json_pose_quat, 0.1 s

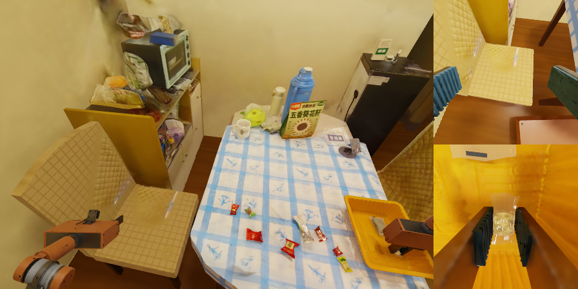R 354 -638 25, 0 1 -100, -19 -98 -1, 21. L 409 380 126, 73 -1 -68, -1 -100 0, 88. Base. Camera 60 2 791, 74 0 -67, 0 -100 0
{"right": {"position": [0.354, -0.638, 0.025], "rotation": [0.004, -0.996, 0.094, 0.000], "gripper": 0.021}, "left": {"position": [0.409, 0.380, 0.126], "rotation": [0.004, 0.918, -0.003, 0.397], "gripper": 0.088}, "base": [0.000, 0.000, 0.000]}

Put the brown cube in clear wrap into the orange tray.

{"right": {"position": [0.354, -0.637, 0.021], "rotation": [0.006, -0.996, 0.092, -0.001], "gripper": 0.034}, "left": {"position": [0.409, 0.380, 0.127]}}
